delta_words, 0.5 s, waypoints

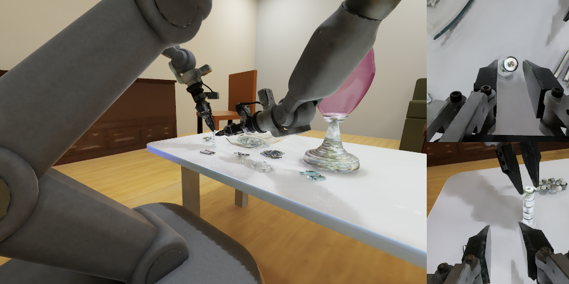R 26 145 740, -66 34 67, 72 0 70, 29. L -1 138 819, 41 91 -12, -27 0 -96, 24. Camera 217, 0 23 97, 100 0 0

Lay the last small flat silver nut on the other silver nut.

R right 39 up 8 near 31 tipnear 8 cw 4 tipright 8 open 1 L left 17 up 22 away 18 tipnear 2 cw 3 tipright 5 close 1
